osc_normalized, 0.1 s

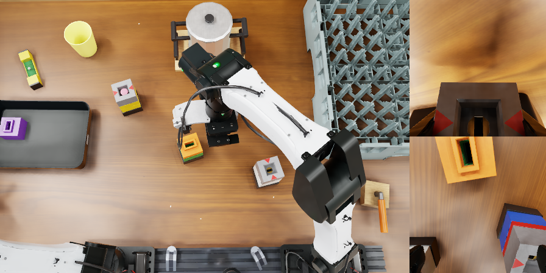R 304 -3 128, -5 1 -100, 99 15 -4, 91. L 147 580 60, 43 -28 -86, 51 86 -3, 52. Camera 33 24 898, 30 0 -95, -1 -100 -1

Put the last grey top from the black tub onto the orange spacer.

[0.028, -0.075, 0.042, -0.009, 0.014, -0.045, -0.95, 0.010, -0.085, 0.005, 0.053, -0.053, -0.145, 0.09]
